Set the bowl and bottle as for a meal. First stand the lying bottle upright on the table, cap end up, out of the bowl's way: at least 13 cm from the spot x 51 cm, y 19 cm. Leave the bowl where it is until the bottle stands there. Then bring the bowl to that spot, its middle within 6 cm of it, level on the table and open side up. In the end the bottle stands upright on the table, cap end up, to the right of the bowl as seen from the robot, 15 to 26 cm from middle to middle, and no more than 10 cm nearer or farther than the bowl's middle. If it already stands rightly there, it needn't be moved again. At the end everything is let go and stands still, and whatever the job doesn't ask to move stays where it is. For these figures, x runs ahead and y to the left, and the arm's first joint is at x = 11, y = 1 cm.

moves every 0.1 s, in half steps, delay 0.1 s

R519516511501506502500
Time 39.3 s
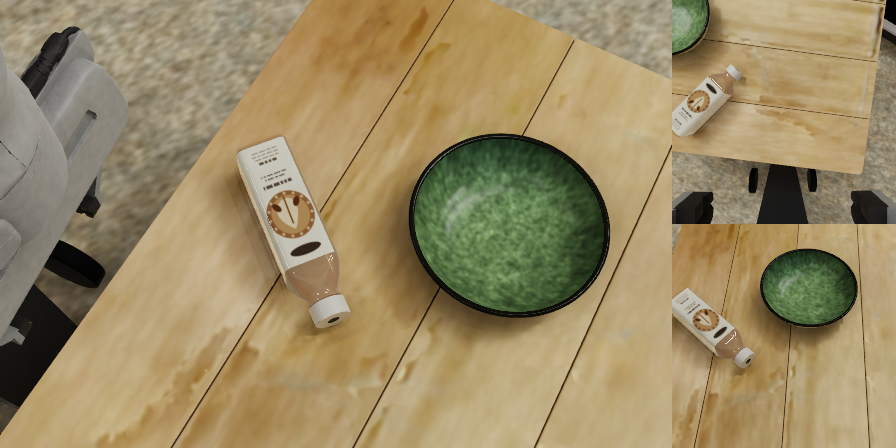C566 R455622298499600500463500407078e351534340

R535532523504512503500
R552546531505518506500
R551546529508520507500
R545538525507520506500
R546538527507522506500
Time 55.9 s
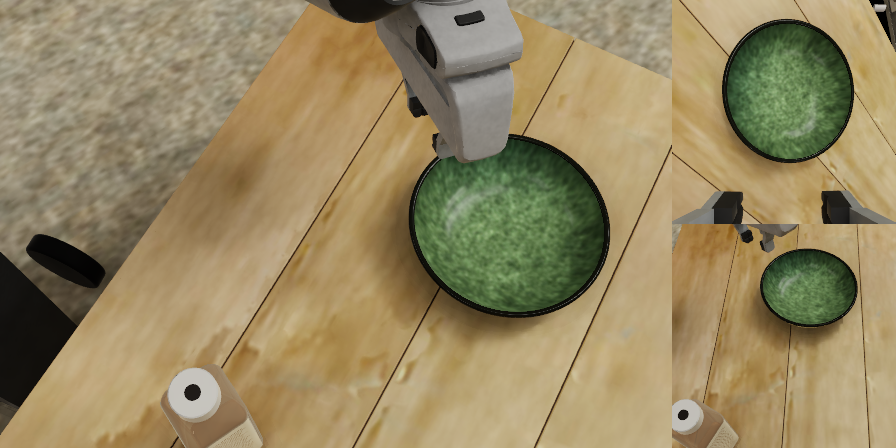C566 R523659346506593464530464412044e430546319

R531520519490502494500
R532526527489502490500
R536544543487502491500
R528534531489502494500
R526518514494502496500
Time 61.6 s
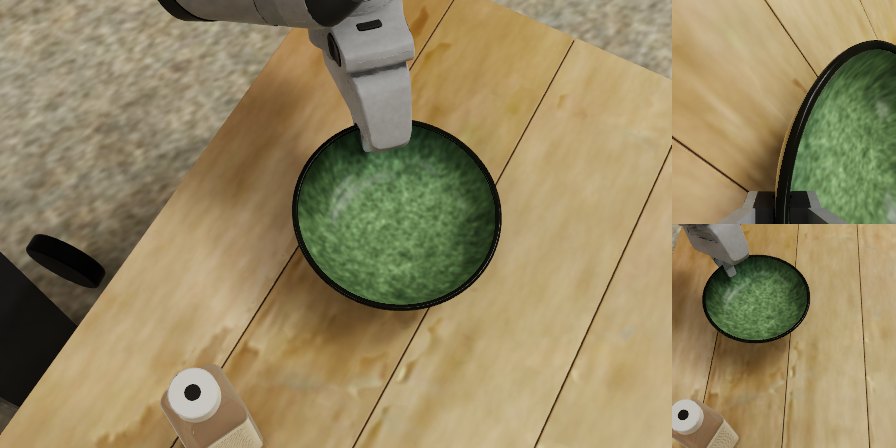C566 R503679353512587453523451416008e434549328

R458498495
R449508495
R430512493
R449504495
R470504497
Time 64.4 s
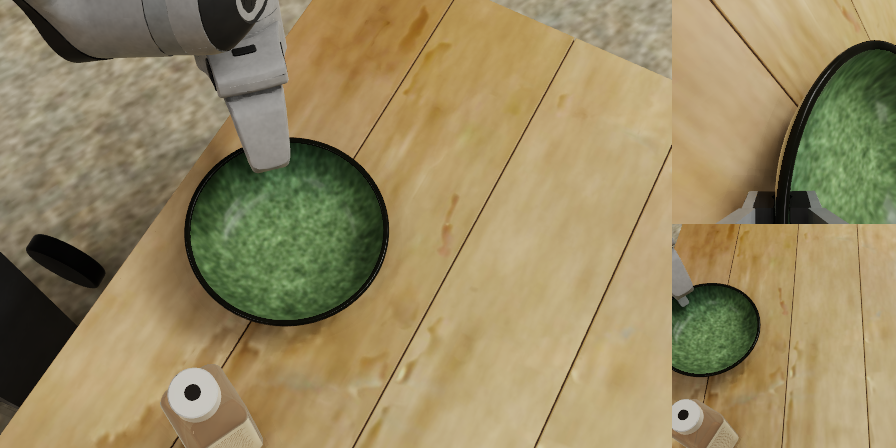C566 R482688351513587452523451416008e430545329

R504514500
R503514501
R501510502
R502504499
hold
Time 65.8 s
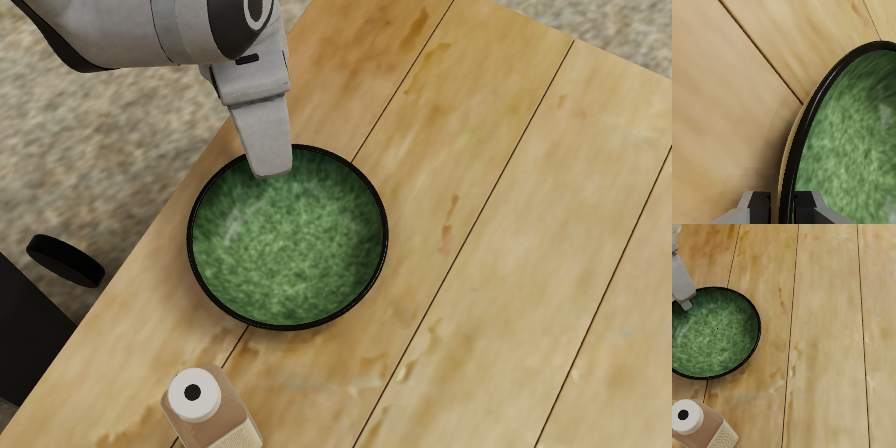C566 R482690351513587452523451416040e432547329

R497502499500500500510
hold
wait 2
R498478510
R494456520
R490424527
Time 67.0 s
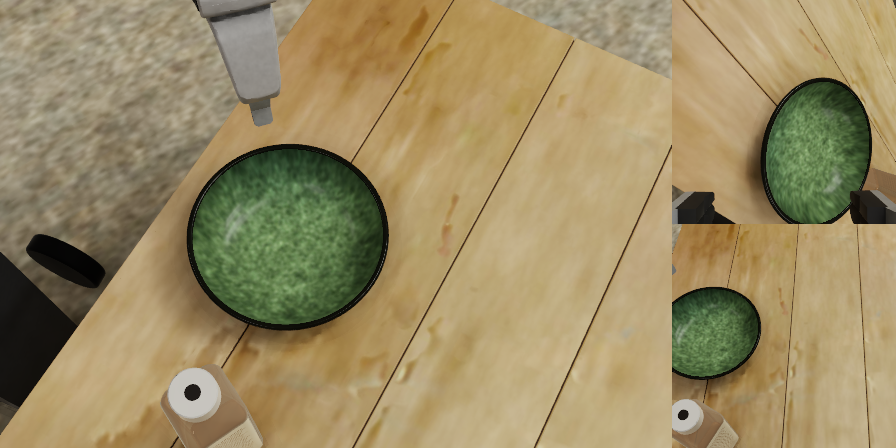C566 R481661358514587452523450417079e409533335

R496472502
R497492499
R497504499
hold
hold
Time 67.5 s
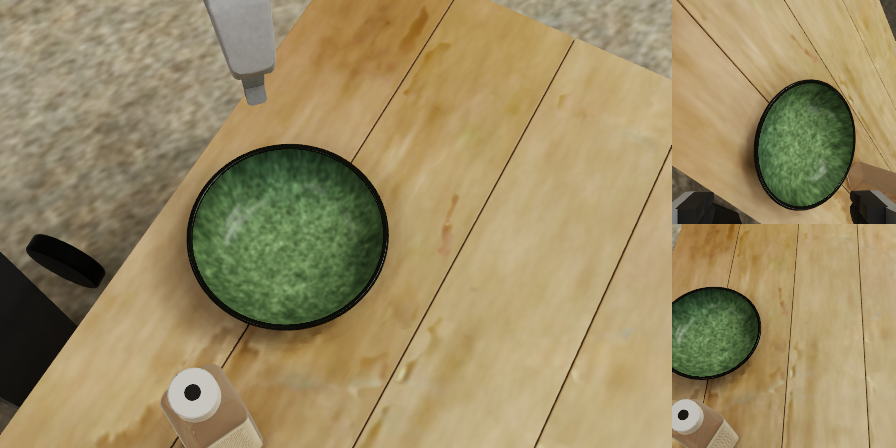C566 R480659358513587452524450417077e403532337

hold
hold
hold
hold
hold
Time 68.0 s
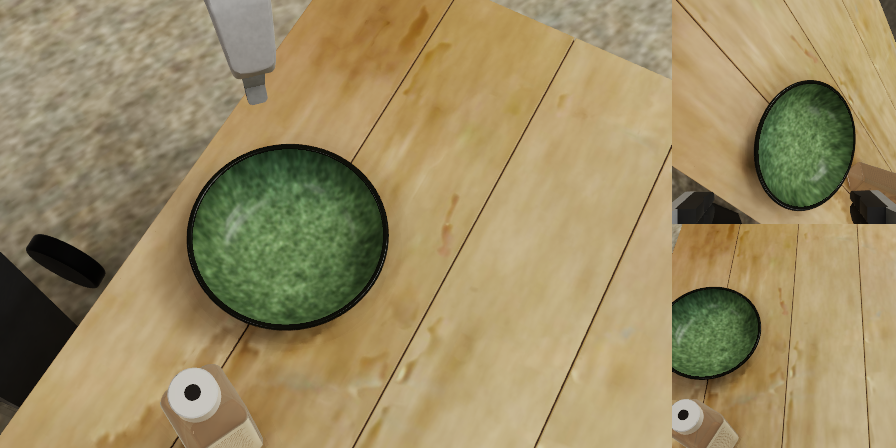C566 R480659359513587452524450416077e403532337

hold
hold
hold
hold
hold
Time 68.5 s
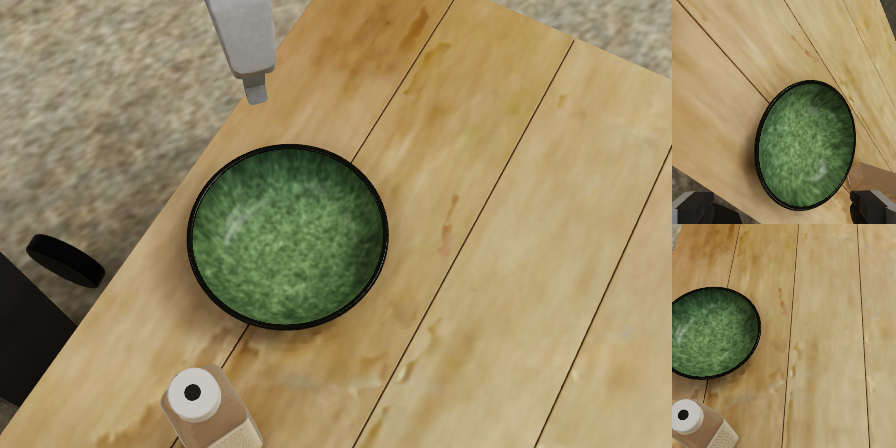C566 R480659359513587452524450416077e403532337

done
